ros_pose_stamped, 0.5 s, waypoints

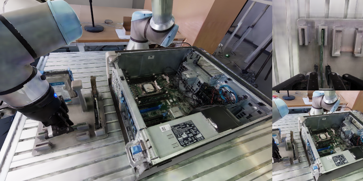R 466 -385 39, -1 17 -98, -100 -3 0, 18. Camera 687 -272 416, -64 29 -72, 29 95 12
pose: {position: {x: 0.4660, y: -0.3854, z: 0.0389}, orientation: {x: -0.715, y: 0.694, z: 0.063, w: 0.061}}
gripper: {position: 0.0181}

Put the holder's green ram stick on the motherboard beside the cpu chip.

pose: {position: {x: 0.4657, y: -0.3851, z: 0.0377}, orientation: {x: -0.715, y: 0.694, z: 0.064, w: 0.061}}
gripper: {position: 0.0000}
